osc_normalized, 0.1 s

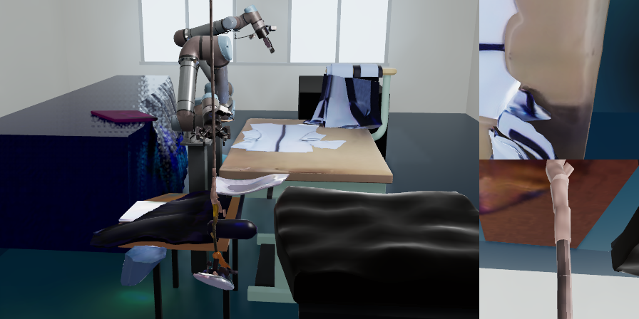R 206 -1048 184, 19 -89 -42, 98 21 0, 74. L 379 363 440, 49 0 -87, 0 100 0, 88. Camera 528 -3149 701, -10 96 -27, 99 10 0

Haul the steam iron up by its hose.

[0.013, -0.059, -0.032, -0.028, -0.005, 0.000, -0.70, 0.000, 0.000, 0.000, 0.000, 0.000, 0.000, -1.00]
